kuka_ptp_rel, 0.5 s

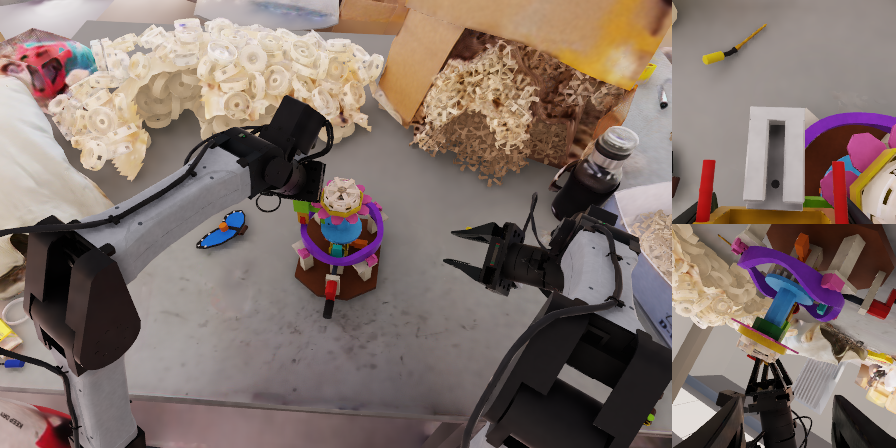R joints -28 100 75 -63 -65 61, 354 -244 193, 44 80 -41, -85 22 -48, 45. L joints -28 111 101 -45 -15 -19, 465 34 195, 61 -3 -79, -6 -100 0, 57. Camera -48 -95 761, 60 7 -80, 12 -99 0

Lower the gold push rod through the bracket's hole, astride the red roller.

R: GRIP(44.9)
L: PTP_REL {A1 -0.73, A2 -1.06, A3 1.86, A4 -1.82, A5 -0.21, A6 -0.50}
L: GRIP(72.4)
